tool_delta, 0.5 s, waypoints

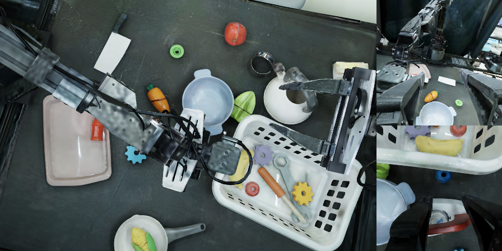R 37 665 40, 45 89 -11, -27 2 -96, 40. L 142 451 101, -97 -1 23, 22 -27 94, 49. Camera 753, 1 99 16, 100 -1 0

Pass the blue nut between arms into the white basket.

R500501551500500500499 L500500500500500500501
